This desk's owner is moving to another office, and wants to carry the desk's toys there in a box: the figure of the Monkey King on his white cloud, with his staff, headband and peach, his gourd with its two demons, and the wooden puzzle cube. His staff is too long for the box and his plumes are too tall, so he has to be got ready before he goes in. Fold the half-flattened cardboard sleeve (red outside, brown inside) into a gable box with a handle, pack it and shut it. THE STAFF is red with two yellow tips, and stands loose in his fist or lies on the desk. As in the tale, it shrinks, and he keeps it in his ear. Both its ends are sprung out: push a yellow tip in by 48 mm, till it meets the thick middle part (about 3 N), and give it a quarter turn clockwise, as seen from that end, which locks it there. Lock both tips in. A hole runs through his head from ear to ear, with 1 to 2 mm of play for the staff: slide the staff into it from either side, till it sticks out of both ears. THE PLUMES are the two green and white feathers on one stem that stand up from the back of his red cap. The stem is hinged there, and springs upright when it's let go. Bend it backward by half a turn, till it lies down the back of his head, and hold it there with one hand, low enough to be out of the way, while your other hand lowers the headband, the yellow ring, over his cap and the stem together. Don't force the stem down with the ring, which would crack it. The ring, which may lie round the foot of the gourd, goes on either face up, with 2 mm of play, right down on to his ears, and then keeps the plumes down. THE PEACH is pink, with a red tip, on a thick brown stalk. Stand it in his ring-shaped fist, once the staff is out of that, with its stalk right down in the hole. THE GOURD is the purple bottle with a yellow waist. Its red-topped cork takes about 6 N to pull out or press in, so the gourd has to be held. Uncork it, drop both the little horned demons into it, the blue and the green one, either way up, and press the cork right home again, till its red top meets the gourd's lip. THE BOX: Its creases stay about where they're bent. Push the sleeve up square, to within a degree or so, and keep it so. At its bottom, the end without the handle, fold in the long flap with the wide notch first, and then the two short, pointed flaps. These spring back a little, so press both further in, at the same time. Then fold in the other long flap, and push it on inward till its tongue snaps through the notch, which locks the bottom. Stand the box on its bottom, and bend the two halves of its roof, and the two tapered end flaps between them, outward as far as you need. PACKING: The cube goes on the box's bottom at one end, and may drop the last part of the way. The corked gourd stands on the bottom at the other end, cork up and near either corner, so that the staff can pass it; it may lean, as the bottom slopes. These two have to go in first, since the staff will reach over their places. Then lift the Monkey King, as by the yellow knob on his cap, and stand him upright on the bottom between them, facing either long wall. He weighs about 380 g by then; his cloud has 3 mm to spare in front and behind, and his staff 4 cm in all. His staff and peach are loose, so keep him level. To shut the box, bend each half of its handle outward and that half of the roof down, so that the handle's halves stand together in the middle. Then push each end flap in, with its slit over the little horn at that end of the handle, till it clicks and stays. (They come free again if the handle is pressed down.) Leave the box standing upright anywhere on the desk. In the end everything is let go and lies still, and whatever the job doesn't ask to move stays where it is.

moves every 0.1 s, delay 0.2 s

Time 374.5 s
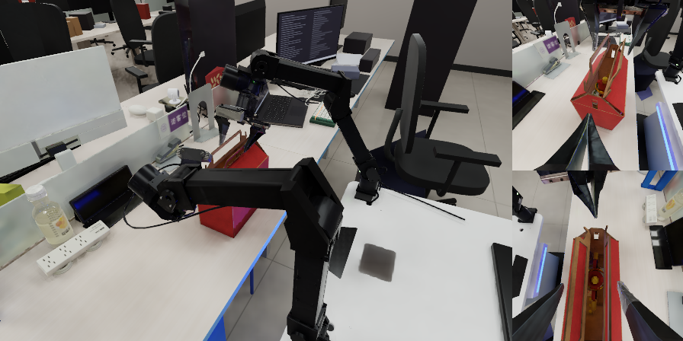C537 R485611427470579447411495544076 L468619397518542589598501480000

R498500502
hold
hold
hold
hold
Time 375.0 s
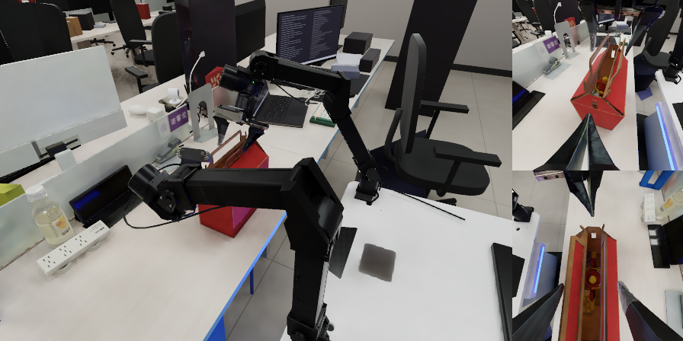C537 R484611427469580448411494545076 L468619397518542589598501480000

R501507499500502498500
R502513499501503495500
R502521499501503495500
R503524497500502496500
R501525498
R499519498
R499514499
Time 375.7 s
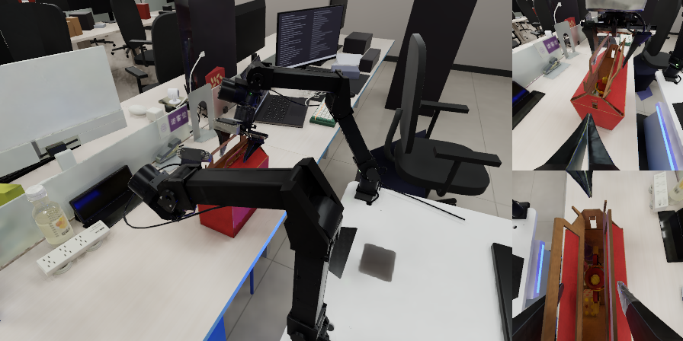C537 R485621427473582450412501548076 L468619397518542589598501480000

R500512499
R500508499
R501506499
R502505499
R502504500
